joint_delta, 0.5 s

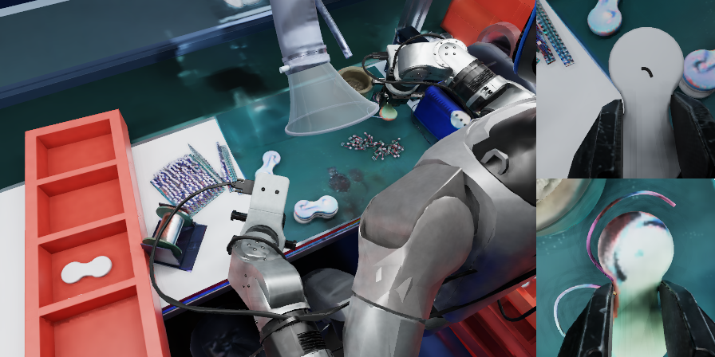R joints -39 -18 7 19 92 51 -79, 330 -163 41, 30 -17 -94, -47 -88 1, 22. L joints 41 46 22 -40 -25 26 -36, 173 200 92, 63 -44 -64, -60 -80 -4, 21. Camera -83 324 642, 49 -23 -84, -43 -91 0

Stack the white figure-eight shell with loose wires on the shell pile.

R500500500500500500500478 L370643376526535517418479
